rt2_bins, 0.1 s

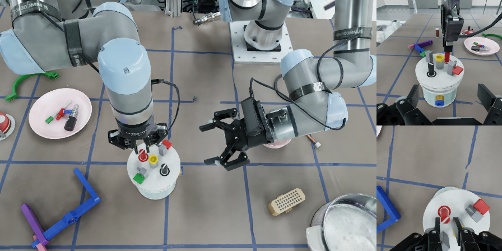R 584 -66 181, 0 0 -100, -18 98 0, 24. L 580 85 192, 9 -89 -44, -99 -10 1, 88. Camera 876 14 801, -50 5 -86, 1 100 5

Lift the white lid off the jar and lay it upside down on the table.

0 129 130 128 128 128 140 187 128 128 128 128 128 128 0
